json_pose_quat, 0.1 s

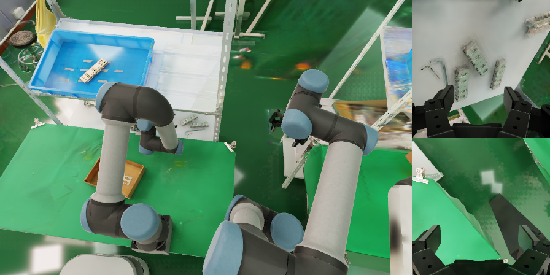R 319 -245 557, -2 -1 -100, -66 -75 3, 85. L 639 246 154, 59 -36 -72, 80 23 55, 56. Camera -158 37 1311, 51 1 -86, 6 -100 3
{"right": {"position": [0.319, -0.245, 0.557], "rotation": [0.011, 0.935, -0.354, -0.008], "gripper": 0.085}, "left": {"position": [0.639, 0.246, 0.154], "rotation": [0.368, 0.619, 0.691, 0.068], "gripper": 0.056}}

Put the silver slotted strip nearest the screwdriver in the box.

{"left": {"position": [0.675, 0.145, 0.121], "rotation": [0.418, 0.588, 0.692, 0.003]}}
